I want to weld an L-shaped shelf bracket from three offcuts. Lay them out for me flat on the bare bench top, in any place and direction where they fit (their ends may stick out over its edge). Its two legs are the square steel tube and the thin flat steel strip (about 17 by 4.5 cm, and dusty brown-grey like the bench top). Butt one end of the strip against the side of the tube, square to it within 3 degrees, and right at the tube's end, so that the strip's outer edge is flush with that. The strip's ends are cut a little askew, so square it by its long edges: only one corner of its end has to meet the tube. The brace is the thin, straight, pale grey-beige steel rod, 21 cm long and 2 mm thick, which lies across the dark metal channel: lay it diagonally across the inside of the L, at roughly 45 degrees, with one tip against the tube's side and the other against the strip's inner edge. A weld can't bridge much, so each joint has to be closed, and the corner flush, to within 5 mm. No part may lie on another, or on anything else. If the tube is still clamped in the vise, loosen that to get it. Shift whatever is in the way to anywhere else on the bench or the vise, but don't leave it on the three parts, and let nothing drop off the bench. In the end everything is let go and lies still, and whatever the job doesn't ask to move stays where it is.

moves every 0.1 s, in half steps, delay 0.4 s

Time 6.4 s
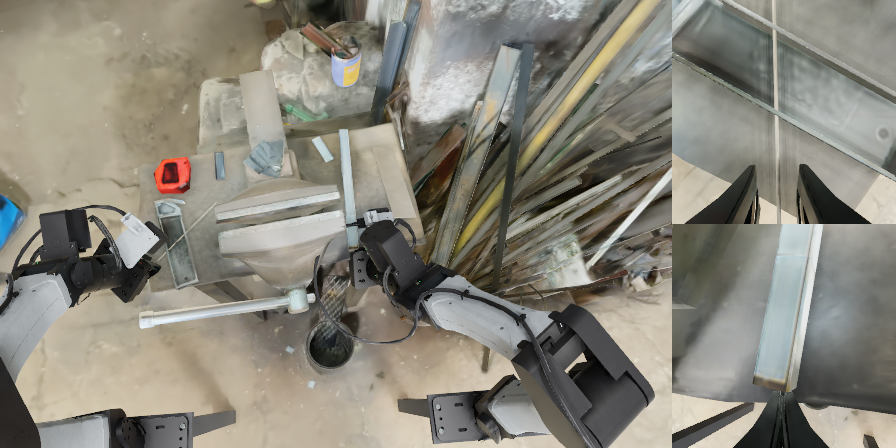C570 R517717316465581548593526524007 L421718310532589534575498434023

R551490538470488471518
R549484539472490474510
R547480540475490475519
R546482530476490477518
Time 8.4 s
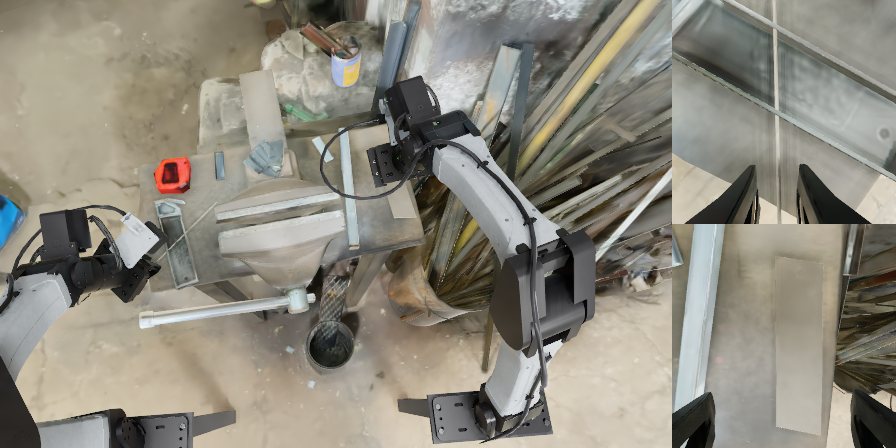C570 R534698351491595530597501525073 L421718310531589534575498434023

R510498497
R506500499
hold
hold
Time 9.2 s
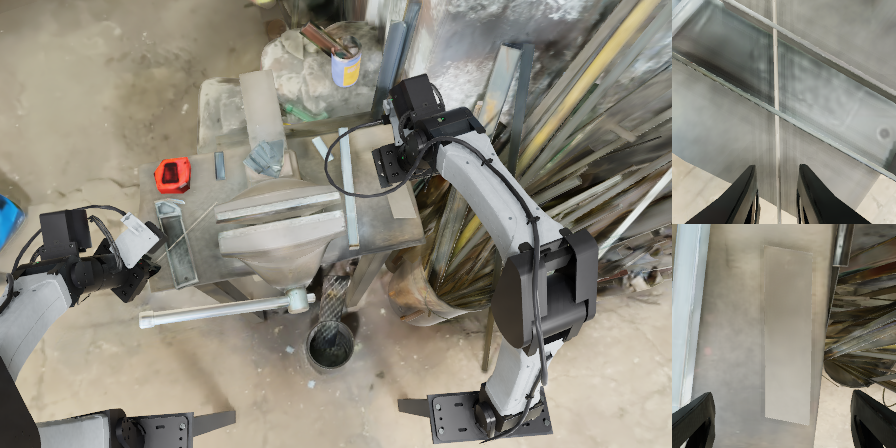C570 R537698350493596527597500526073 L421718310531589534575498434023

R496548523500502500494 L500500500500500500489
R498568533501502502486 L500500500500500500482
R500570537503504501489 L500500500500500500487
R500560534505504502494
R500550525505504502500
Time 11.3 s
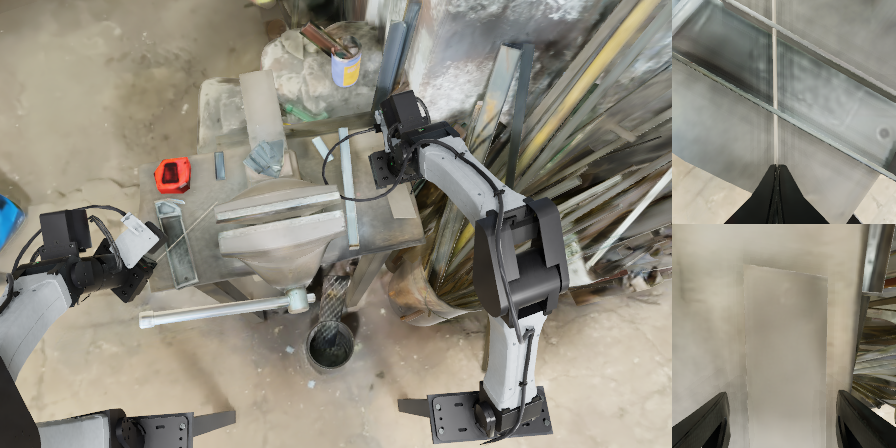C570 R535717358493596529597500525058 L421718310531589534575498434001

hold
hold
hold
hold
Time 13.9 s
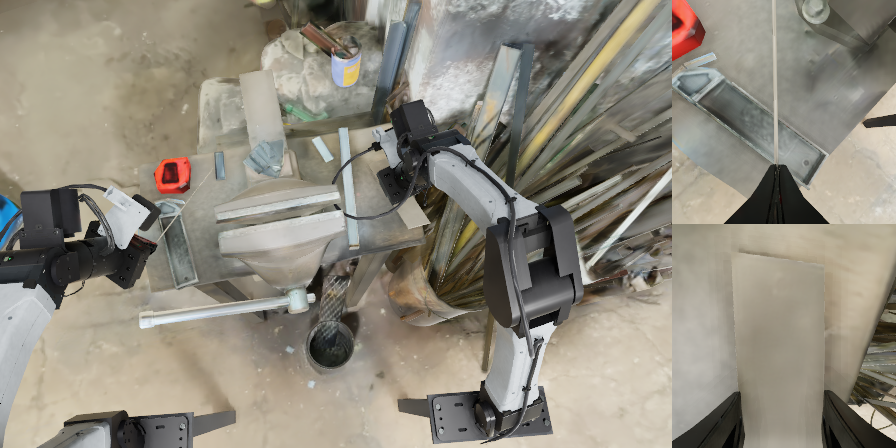C570 R537718349488597521588501547043 L431692311535585539584490446001

R493458488510462506490 L548420501502468478500
R493458492510468506490 L531430503505474484500
R494458489510466506490 L534434504505470484500
R494458485510462506490 L540438503504466482500
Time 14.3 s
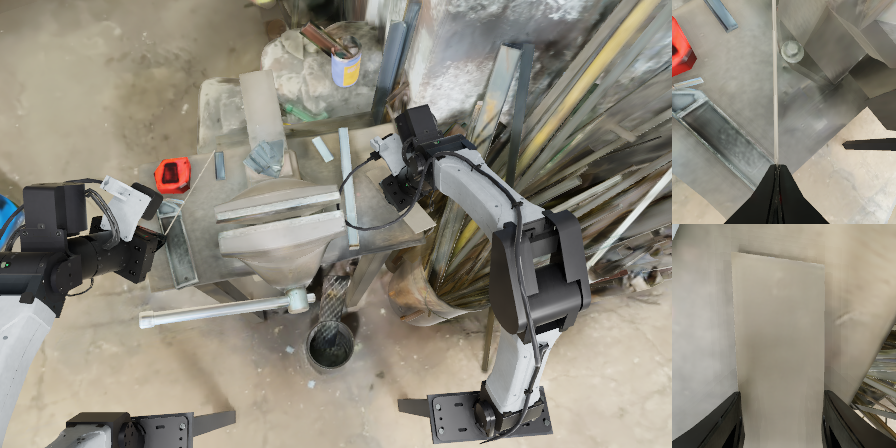C570 R538718345485597519581501559043 L438682311538581544588483455001

R494460481507460505490 L550434504505466479500
R493460479507458505490 L557428508507462476500
R493460474507454505490 L558428514509456475500
R494462473507458505490 L553436517510458476500
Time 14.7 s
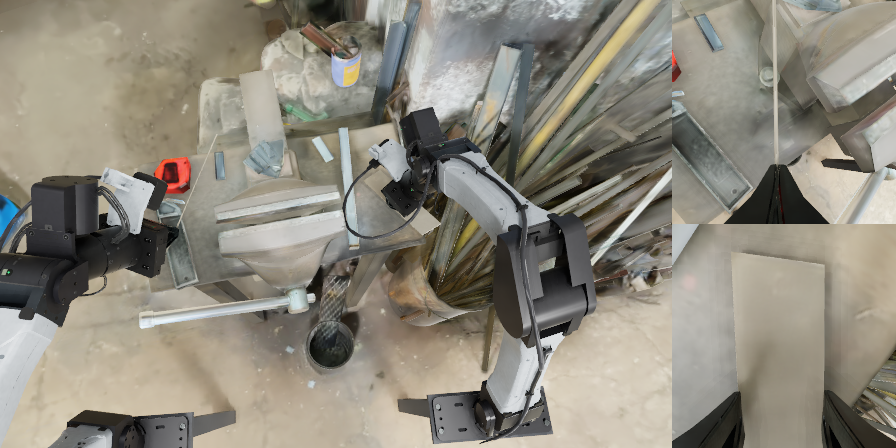C570 R538717343482597517572501570043 L445673311540578547590475465001

R495462471506456506490 L555440522513456474500
R495462471506454506490 L560446526512452473500
R494464472506458506490 L556452526513456474500
R494464469506456506490 L562458530514454472500
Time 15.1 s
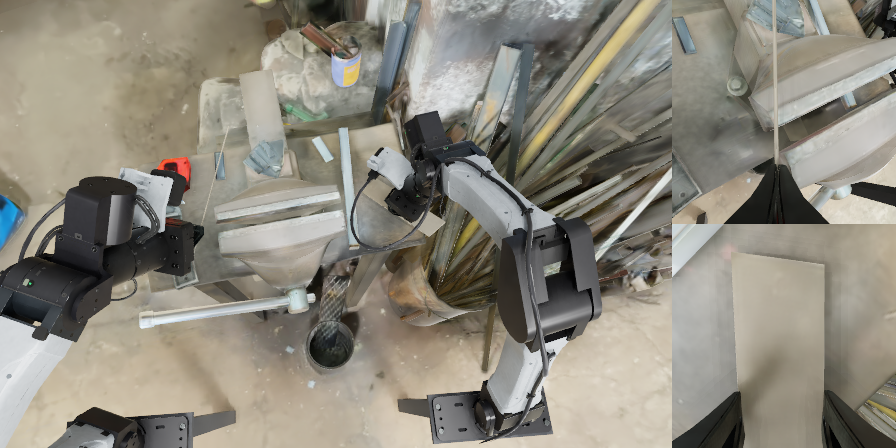C570 R538717340479597514558501581043 L457666309541576551591466476001

R495464466505454504490 L564462533514452472500
R494464469503458505490 L559464533515454473500
R496466468503458505490 L566468532516454471500
R496466463503456505490 L566470532517452468500
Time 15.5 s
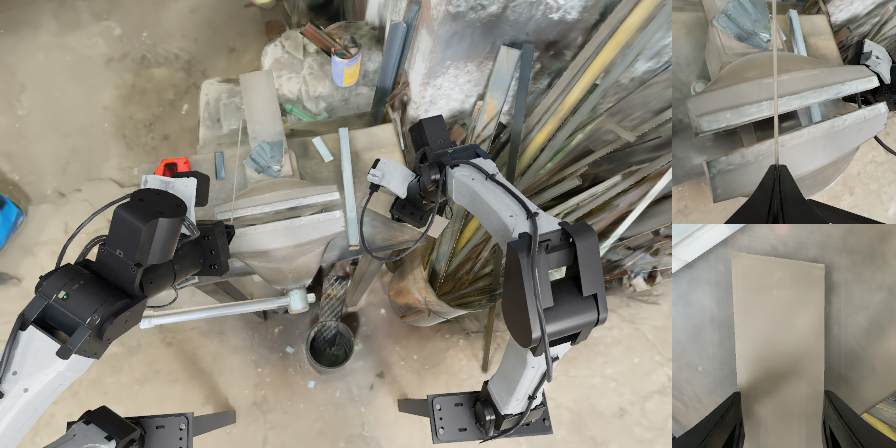C570 R538717336476597510542501591043 L469663308540572557590458490001

R496466463504458507490 L565472531518454470500
R496468463504458507490 L569472530517454468500
R494470464502456508490 L570472532517452468500
R494472464501460506490 L566472530517454468500
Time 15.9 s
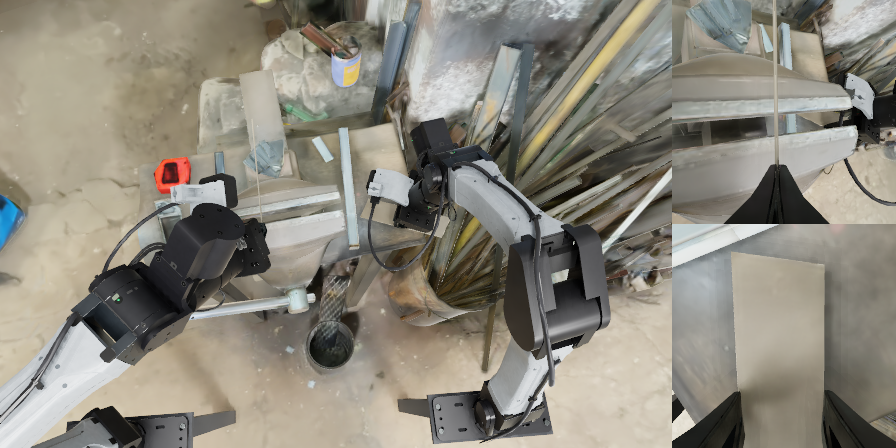C570 R538716332474597506525501597043 L480663309536569563587450504001

R491480471501468506490 L567476527517456468500
R488486474501478506490 L561478524515456469500
R487488480501484506490 L556476524515460469500
R484486488501488506490 L544476522513464474500
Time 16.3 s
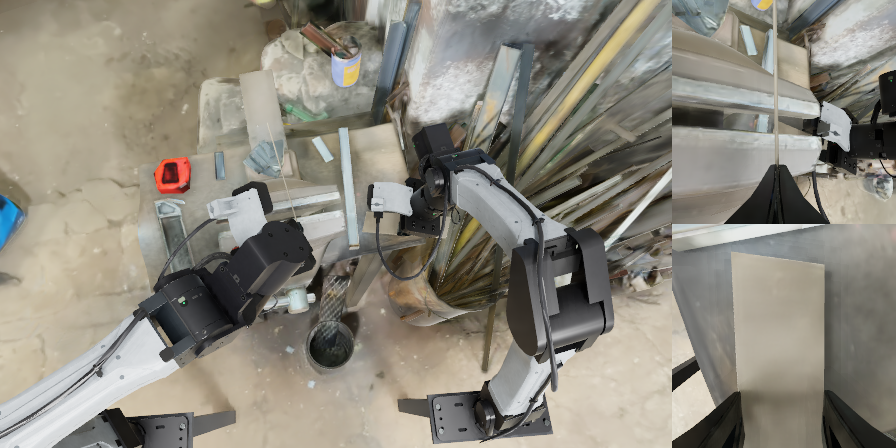C570 R539716329474596502509501600043 L492665309532565569581444515001

R485482494504490507490 L531476519513468477500
R486480496504492507490 L524476519513472482500
R487478493502492508490 L519480514512476484500
R487478493501494506490 L517484514511480487500
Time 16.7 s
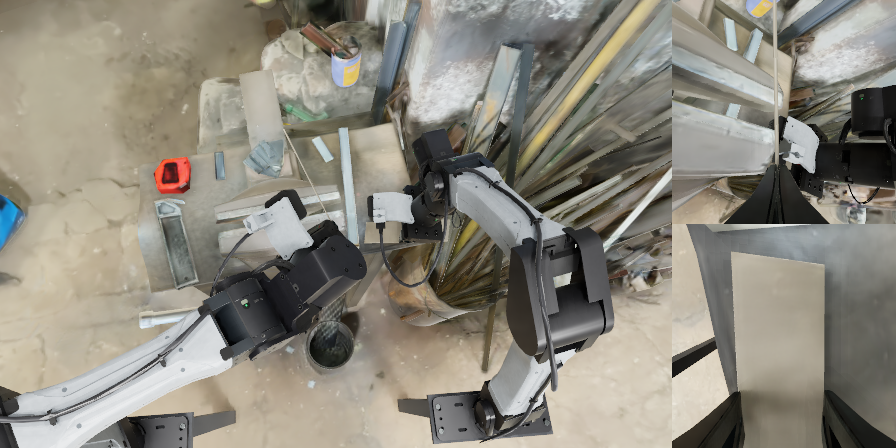C570 R539718325474596498498502600043 L505666310527560576570434527001

R487476493501494506490 L513484511510482490500
R487476493501494506490 L513484511509484491500
R488478495501494506490 L513484511509484491500
R491480496502496504490 L512486509510486492500
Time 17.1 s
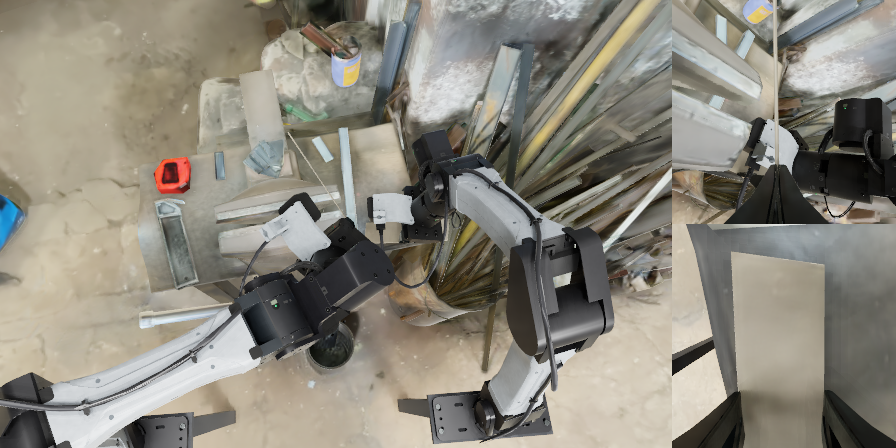C570 R539718326474596498497501600043 L510665311524556579563429532001

R494484497 L507490508509488495500
R496490500 L501490506508490498500
R498496501 L498488508508490498500
L496486509508492498500
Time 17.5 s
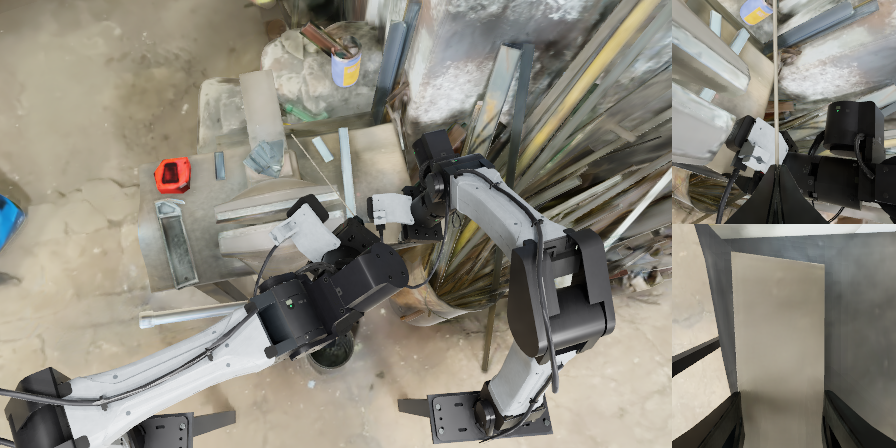C570 R538717325472596498495501600043 L514665312522554581558426534001

R500498504 L495488507507492501500
R500498504 L497488506507492501500
R500498504 L498490505506494499500
R500500504 L497494504
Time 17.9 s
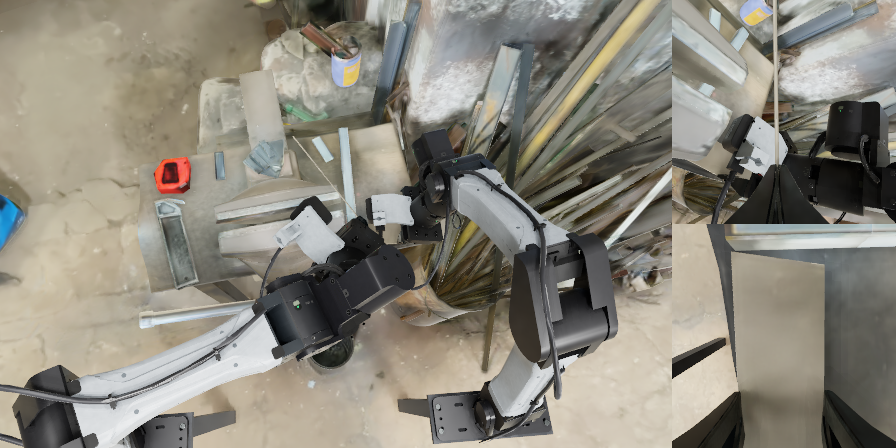C570 R538716324471596498494501600043 L515666312522554581556425535001

L497498504
hold
hold
hold
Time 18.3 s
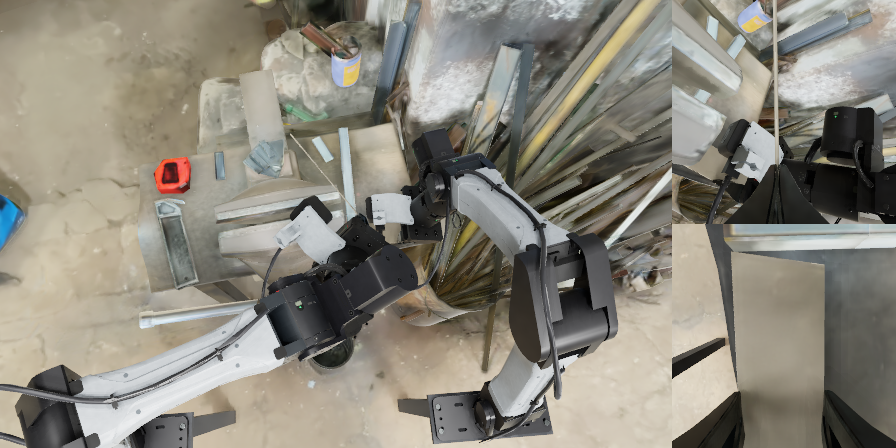C570 R538715325471596498494500600043 L514664313519552583555424534001

hold
hold
hold
hold
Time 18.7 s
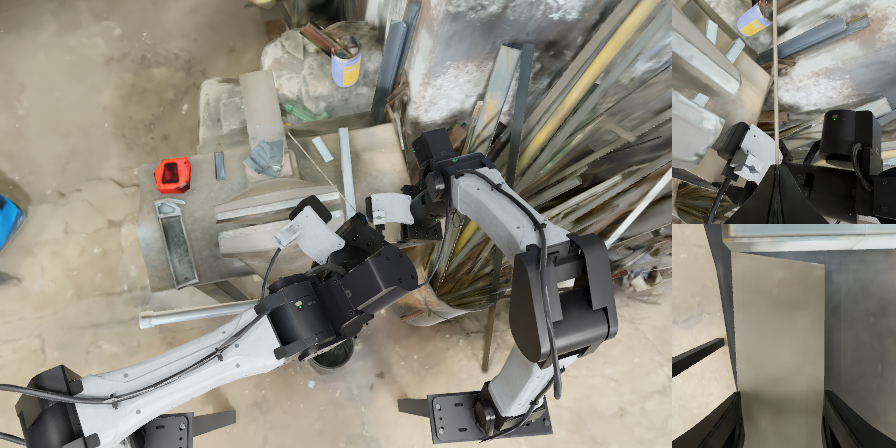C570 R537715325471596498494500600043 L514664313519551584555424534001

L499504498
R499506498 L499504498
R496508497500498500490 L499504498
R496512497 L499504498
R496514497502498499490 L499504498
R498518496
R501520493
R503524489
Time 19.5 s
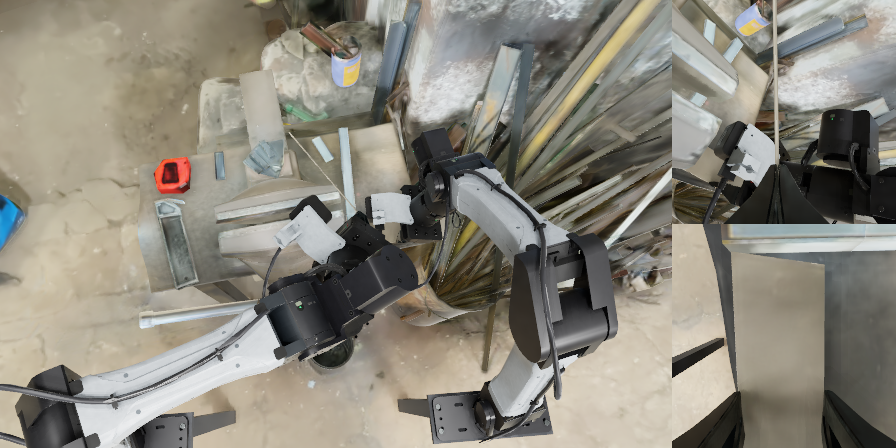C570 R537715325471596499494500600043 L514664313519551584554423534001

R505526488
R505524488
R505522488
R506522485
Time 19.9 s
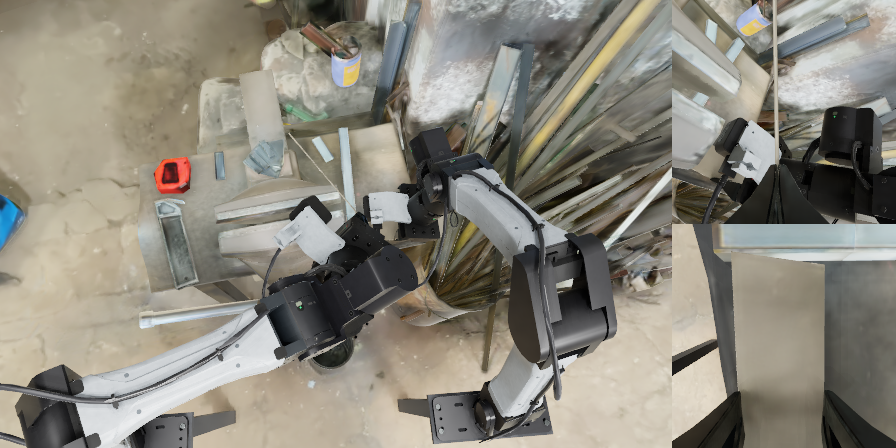C570 R536715326470595501493497600043 L514664313519551584555424534001

R506522485495498498490
R505518488
R503512494
R503508496
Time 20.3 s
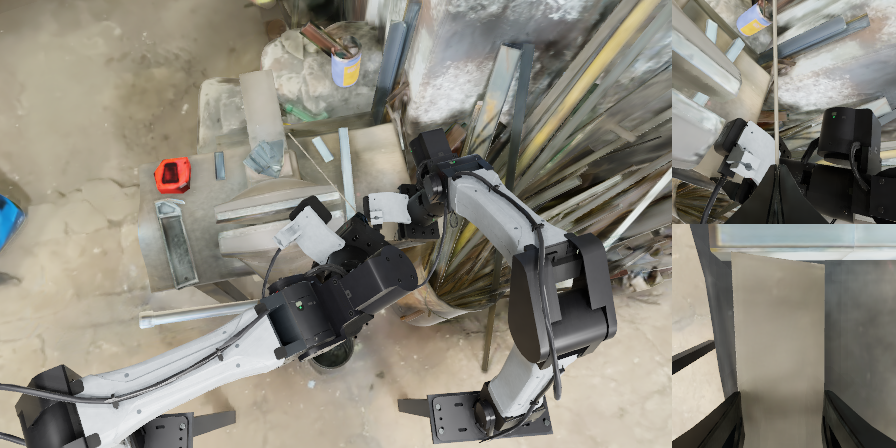C570 R536716326470595501493497600043 L514664313519551584555424534001

R503506496
R502504499
hold
hold
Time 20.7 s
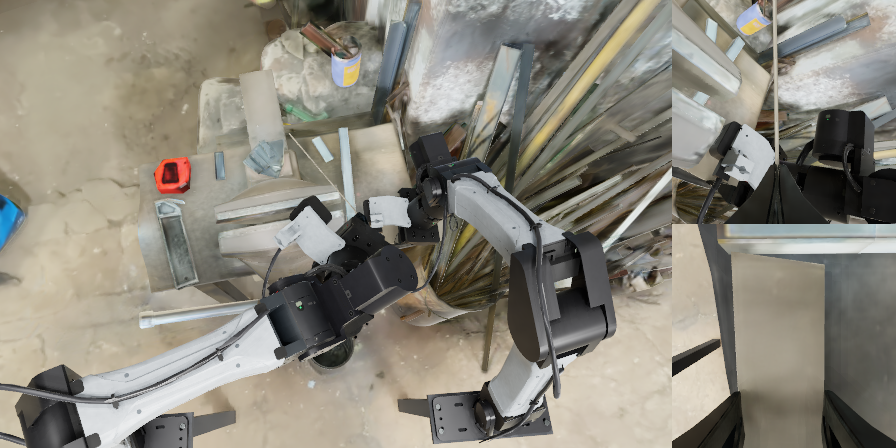C570 R537718325470596499493498600043 L514664313519551584555424534001

hold
hold
hold
R500500500
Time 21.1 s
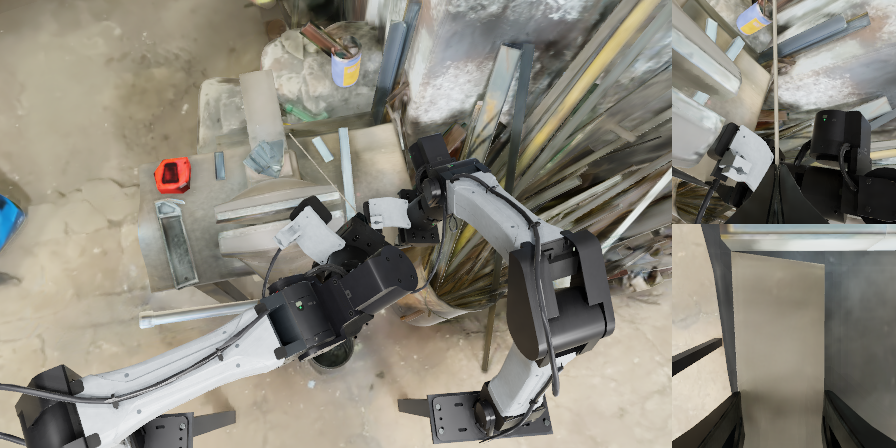C570 R537719324471596499492499600043 L514664313519551584555424534001

R500502500
hold
hold
R500502500500502500514
R500502500500500500513
R502502499500500500512
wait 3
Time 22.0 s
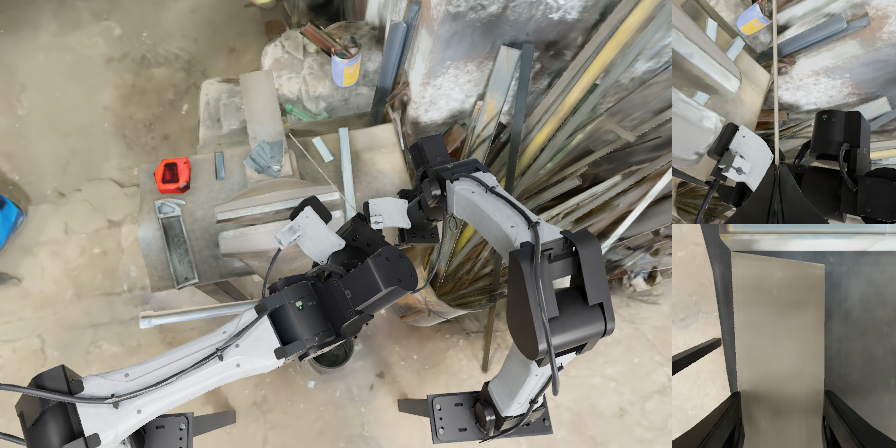C570 R537719324471596499492499600049 L514664313519551584555424534001

hold
hold
hold
hold
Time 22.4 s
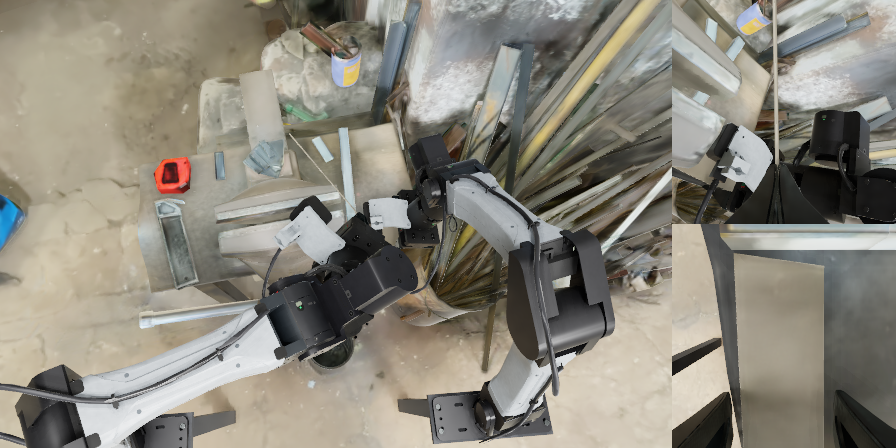C570 R537719324471596499492499600055 L514664313519551584555424534001

R498474501500502500500
R498448501
R498418508496514505500
R495392521496524509500
R492380527494536515496
R495380523490544519500
R496384518485550522494
R493386516483552523500
R483384511483552523495
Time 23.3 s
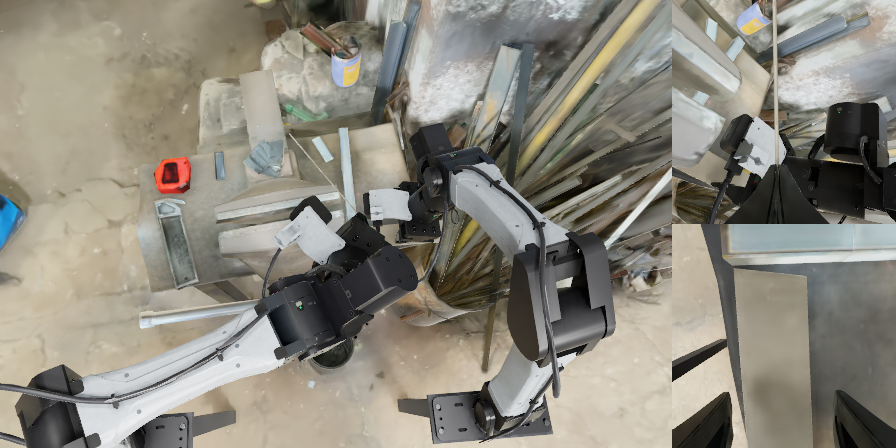C570 R536711326470595498497501600054 L514664313519551584555424534001

R476382511483552523500
R465378508483552523494
R455376504483552523495
R437374498481550524492
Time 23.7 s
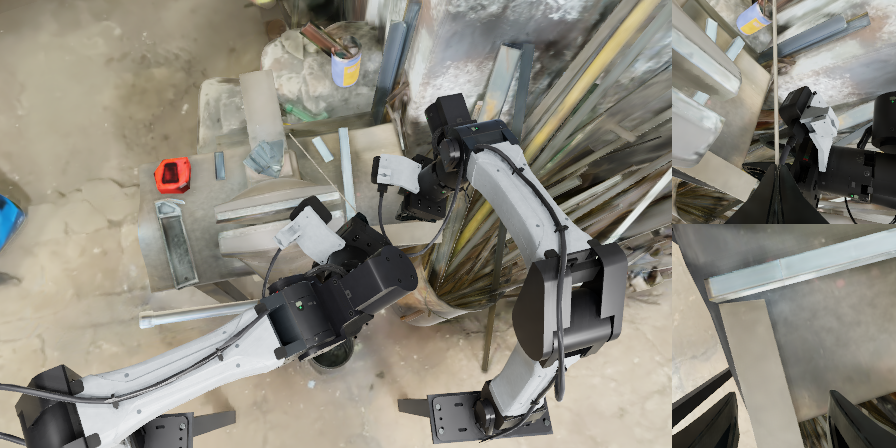C570 R535697332462592501518507598048 L514664313519551584555424534001

R422374491481550524494
R404376484481548524492
R402384483479548523495
R404404480478548521493
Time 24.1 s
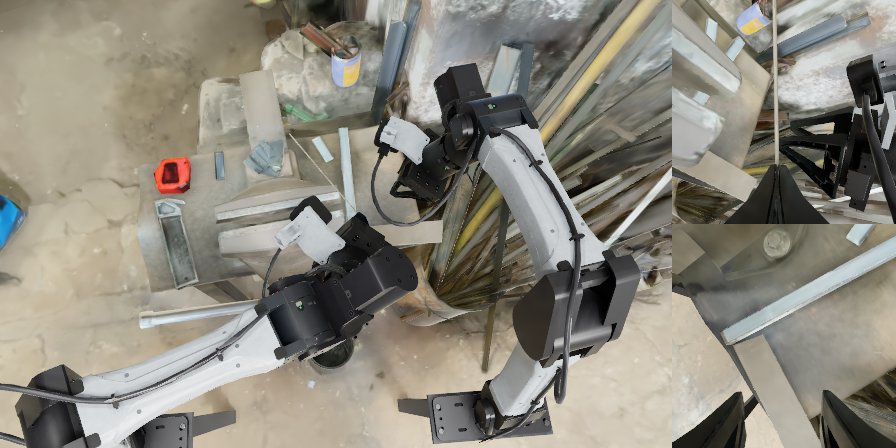C570 R531681335454589506540514590040 L514664313519551584555424534001

R411424476477546520495
R436456476480538513494
R460474485487530509500
R479484495492524507500
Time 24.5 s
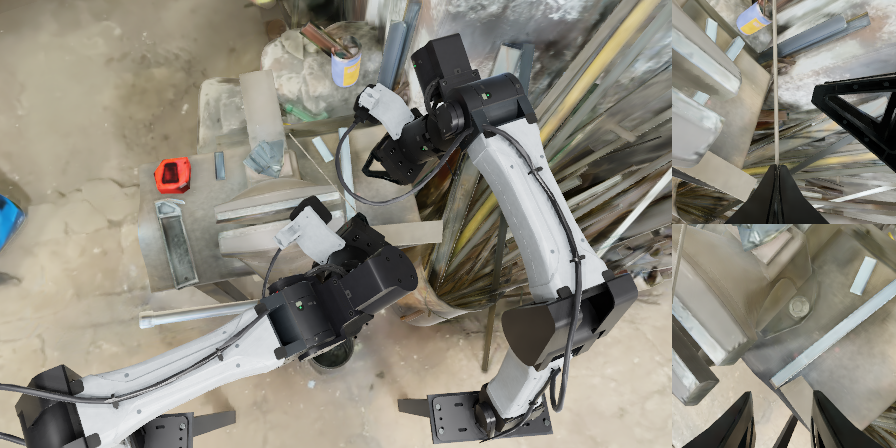C570 R517662334447584512555523580031 L514664313519551584555424534001

R484484500498520505500
R483480498503516505500
R479476495507512508500
R483468498509510509500
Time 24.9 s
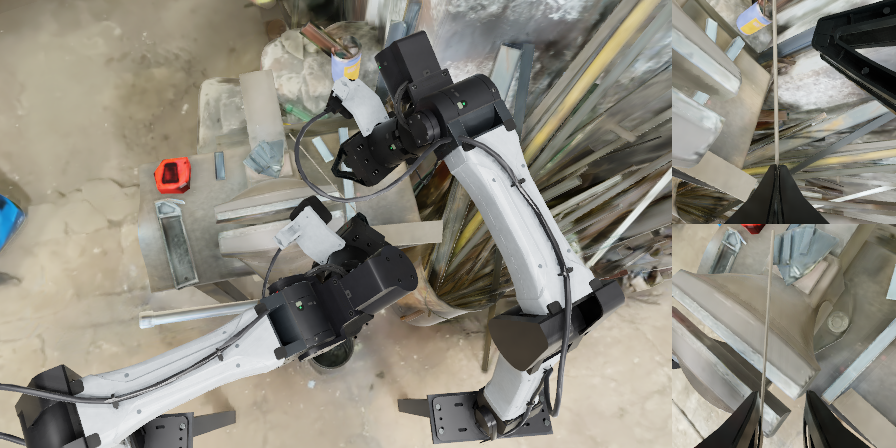C570 R507657330444582511565535568025 L514664313519551584555424534001

R490462503513508507500
R494458506514506508500
R497460504515504506500
R497460504515504506500
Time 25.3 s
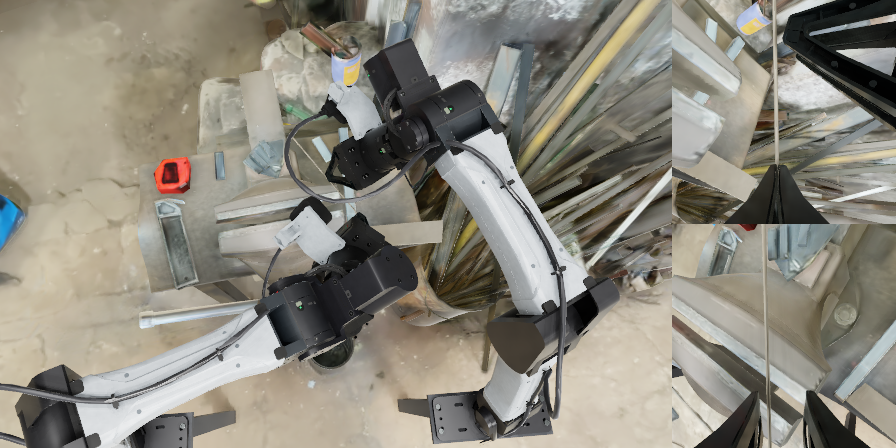C570 R504660329445583510569538562025 L514664313519551584555424534001

R497460504513504507500
R496464502513502507500
R496476502509502504500
R497488504
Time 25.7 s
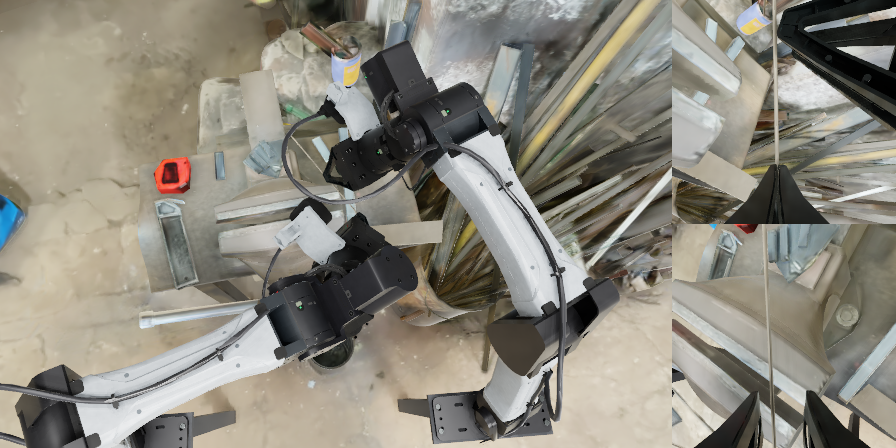C570 R504659329445583511570538561025 L514664313519551584555424534001

hold
R499504503
R499504503
R499504503
